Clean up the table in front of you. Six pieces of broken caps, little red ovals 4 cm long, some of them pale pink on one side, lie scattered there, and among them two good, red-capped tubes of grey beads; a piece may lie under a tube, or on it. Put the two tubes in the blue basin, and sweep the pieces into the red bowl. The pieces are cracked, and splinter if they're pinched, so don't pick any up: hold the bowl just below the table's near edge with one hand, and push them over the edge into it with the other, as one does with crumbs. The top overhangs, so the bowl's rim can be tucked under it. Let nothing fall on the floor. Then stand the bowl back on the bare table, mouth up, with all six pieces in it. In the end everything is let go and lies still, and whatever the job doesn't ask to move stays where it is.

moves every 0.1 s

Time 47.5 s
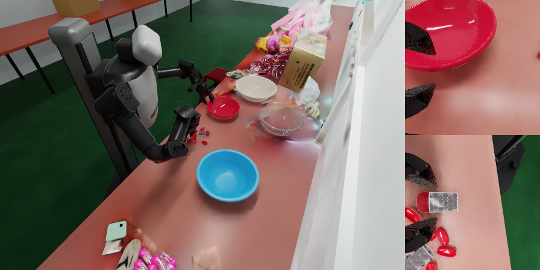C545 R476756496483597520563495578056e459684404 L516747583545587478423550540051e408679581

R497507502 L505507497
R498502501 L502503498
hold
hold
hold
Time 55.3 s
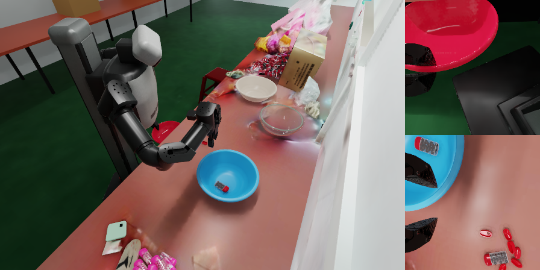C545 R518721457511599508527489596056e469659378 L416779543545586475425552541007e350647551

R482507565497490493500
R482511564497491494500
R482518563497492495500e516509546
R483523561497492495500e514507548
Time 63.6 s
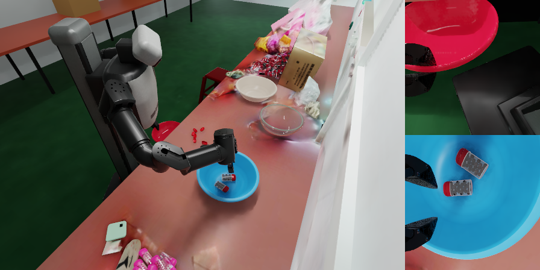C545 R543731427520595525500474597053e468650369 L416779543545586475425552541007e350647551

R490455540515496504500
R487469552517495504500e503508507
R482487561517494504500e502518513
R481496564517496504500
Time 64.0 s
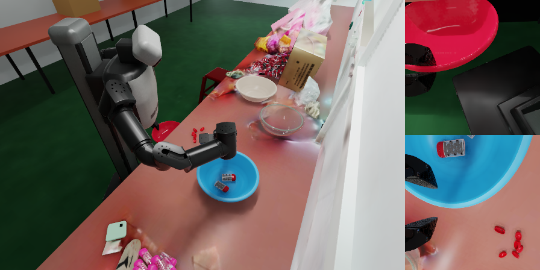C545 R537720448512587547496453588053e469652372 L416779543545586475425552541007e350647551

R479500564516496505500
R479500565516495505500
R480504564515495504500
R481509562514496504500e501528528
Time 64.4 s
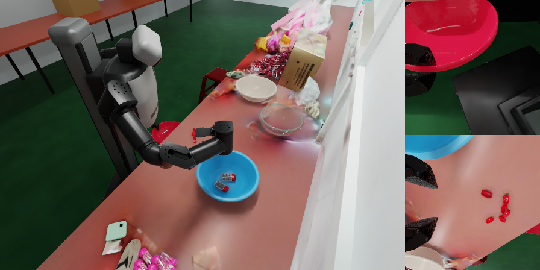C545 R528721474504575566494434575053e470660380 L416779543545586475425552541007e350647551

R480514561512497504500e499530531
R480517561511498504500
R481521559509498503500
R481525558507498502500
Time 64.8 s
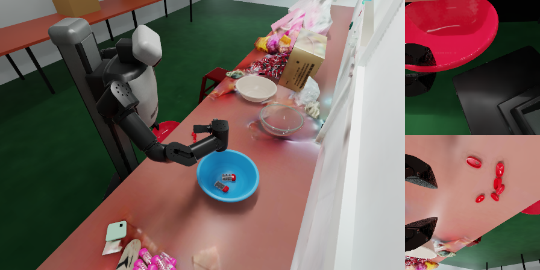C545 R521728498498565576495424565053e470670393 L416779543545586475425552541007e350647551

R480527557507498502500
R480527556507498502500
R484525547505499502500
R486520540504499502500
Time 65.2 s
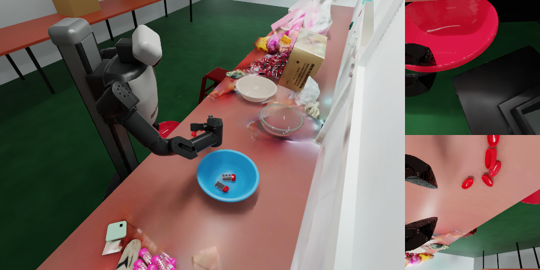C545 R514738519495558582495418558053e470675407 L416779543545586475425552541007e350647551

R491514527503499501500
R493510517
R497506507
R498502503
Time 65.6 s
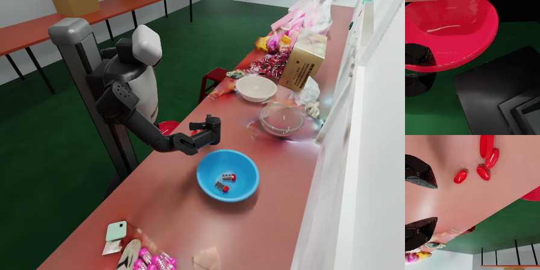C545 R511741525494556583495417556053e470676413 L416779543545586475425552541007e350647551

hold
hold
hold
R500508500500501501460
R500516501500502501460
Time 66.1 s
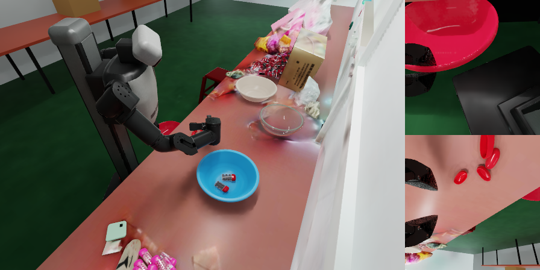C545 R512743526495556583496417556036e469676414 L416779543545586475425552541007e350647551

R499522500500503500460
R498522501500502500473
R498522501500502501486
R500521501500503500500
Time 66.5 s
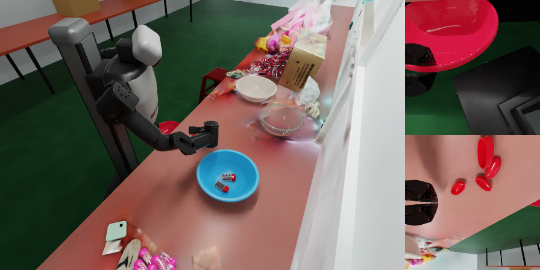C545 R512751526498555583498417555000e468678416 L416779543545586475425552541007e350647551

R495521501
R489519502500502501500e495504500
R476511505
R462505504
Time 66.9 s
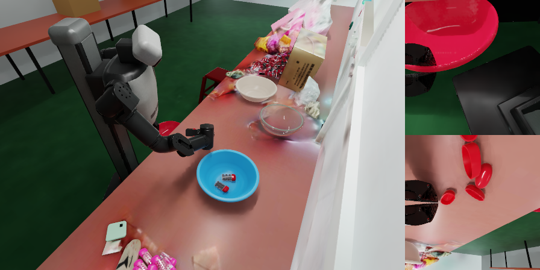C545 R506757527501556583500417556000e464681414 L416779543545586475425552541007e350647551

R453500507
R453498508
R453498508
R453500508
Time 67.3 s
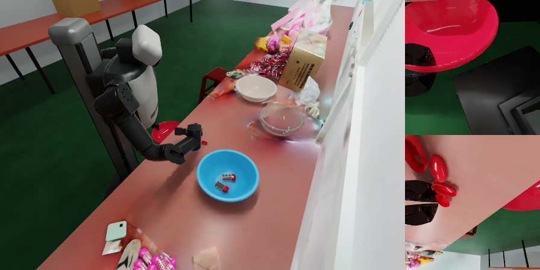C545 R489757530501556583500417556000e453688407 L416779543545586475425552541007e350647551

R452500508
R452499507
R453499507
R453500507
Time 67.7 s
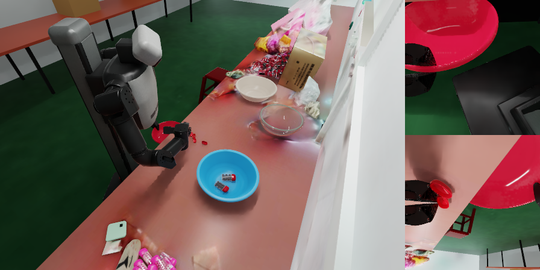C545 R471757532501556583500417556000e443692403 L416779543545586475425552541007e350647551

R456500507
R458500506
R462500506
R464500505
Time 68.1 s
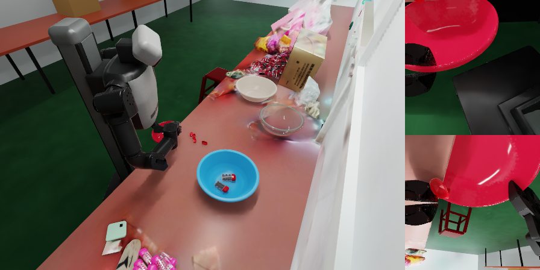C545 R456757534501555583500417555000e435694401 L416779543545586475425552541007e350647551

R476499503
R485498501
R505493498
R516488496
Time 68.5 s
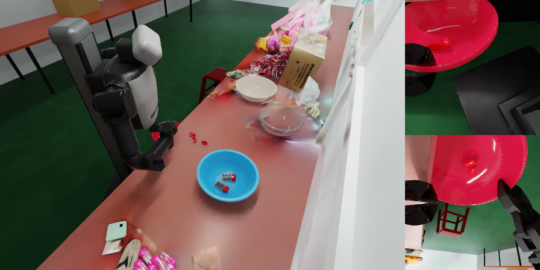C545 R452755535500556583500417556000e433695400 L416779543545586475425552541007e350647551

R535484491
R546483486
R558490477499503499500
R562498470499504499500
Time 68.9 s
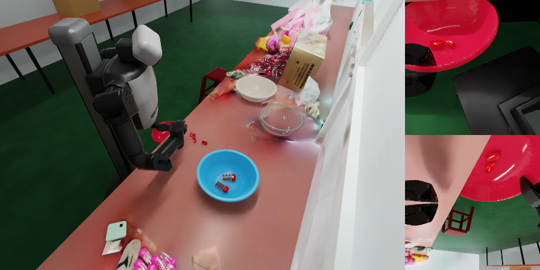C545 R470750529501555583501417555000e442691398 L416779543545586475425552541007e350647551

R561501467499503499500
R562501468499503499500
R554499473500503499500
R546500477500503499500
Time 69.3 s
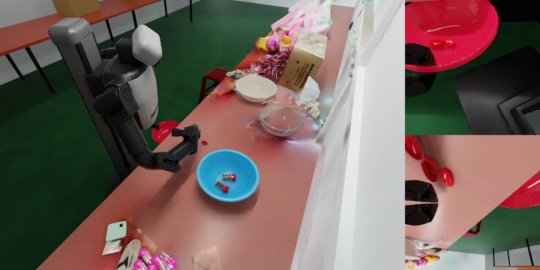C545 R492750518504555583503417555000e451686395 L416779543545586475425552541007e350647551

R530500484
R521499489
R509499495
R505499498e498502502
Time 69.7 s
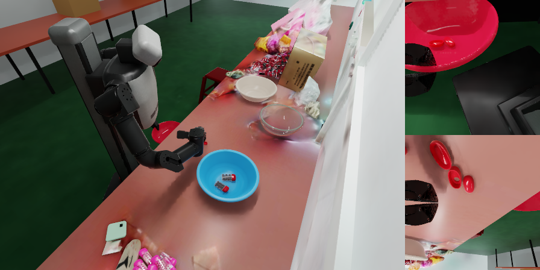C545 R499751514505556583503417556000e454684395 L416779543545586475425552541007e350647551

Re497503502
hold
hold
hold
R497509498499496500500 L496500492
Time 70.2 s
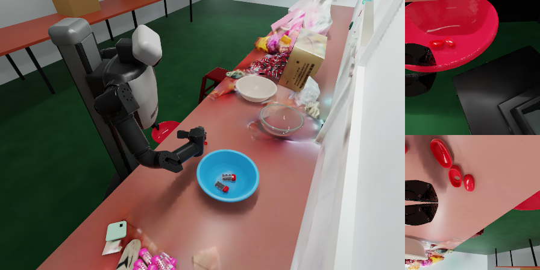C545 R499751515504555583502417555000e454685396 L416779543545586476425552541007e350646551

R494517497499490500500 L491500485
R487517498499490500500 L486499476e498491504
R481513499500493500500 L485499474e499490508
R465507502500496500500 L482500469
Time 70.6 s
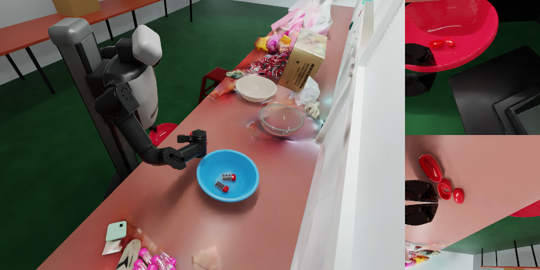C545 R492756514495556583496417556000e456684398 L412779535546586476425552541007e350644551

R457504503 L482500470
R450500505 L487499478e500495505
R450500505 L490500485e503496514
R451499505 L492501490
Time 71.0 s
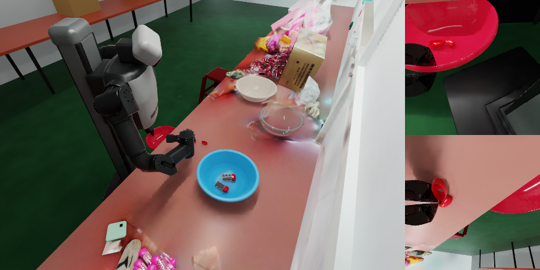C545 R475757515495556583495417556000e445688392 L408779527546585476425552541007e350643552

R450499505 L494501494
R451499505 L497500500
R452500504 L497500501e505499514
R455500504 L497500501e506500517
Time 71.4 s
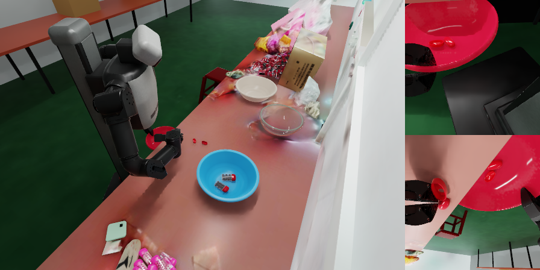C545 R457757516495556583495417556000e435690388 L408779527546585476425552540007e350643555

R457499504e470505496 L496501498
R461499504e472505498 L497501497
R464499503
R477498502
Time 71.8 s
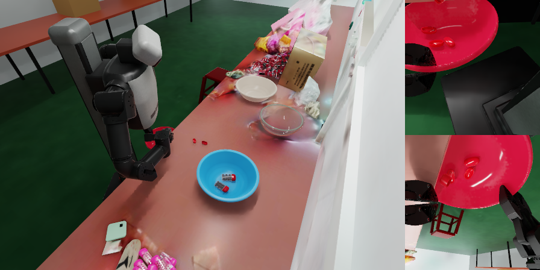C545 R442757517495556583495417556000e426691386 L407779526546585475425552541007e351643557

R485498501 Le504501509
R506492499 Le505501510
R517487498 L498501499
R538483493501502500500 L498501499
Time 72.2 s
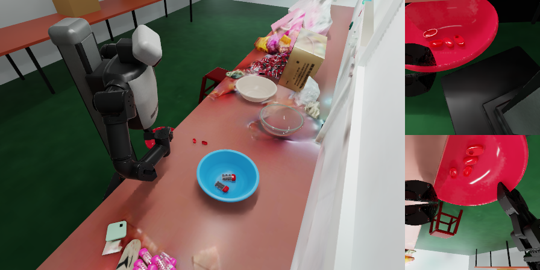C545 R445753517494556583497417556000e426691385 L407779526546585475425552541007e352643559

R550483487501505500500
R561492477499509499500
R562498472499512499500
R563501470499513499500e502495492
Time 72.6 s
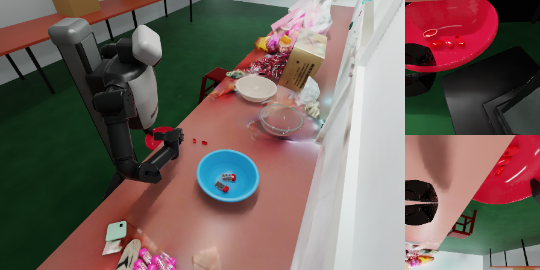C545 R468750509505556583503417556000e431688382 L407779526546586475425552541007e352643559

R563500470500513499500e503497495
R563499471500513500500 Le503500506
R563501470500513500500 Le503500506
R565499470500513499500
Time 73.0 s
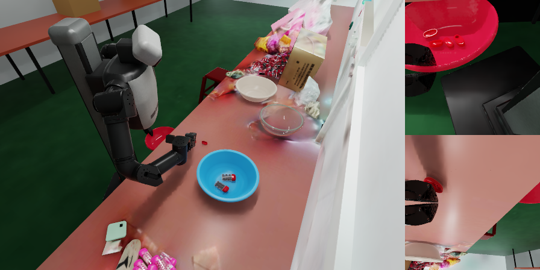C545 R493751498520556581513417554000e434687381 L407779526546586475425552541007e353643561

R563500470500513500500
R555499474500511500500
R546499479500509499500
R532498486500507499500e504502506
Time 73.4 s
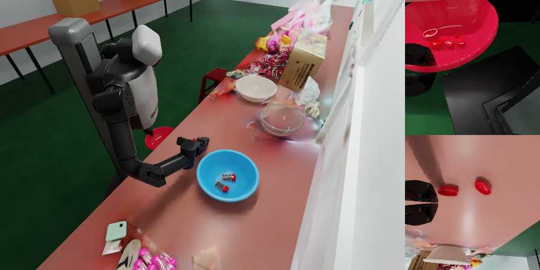C545 R513751489532556577521417552000e438686381 L407779526546586475425552541007e353643561

R522498491500505500500e502503505
R509499497
R503500499
hold
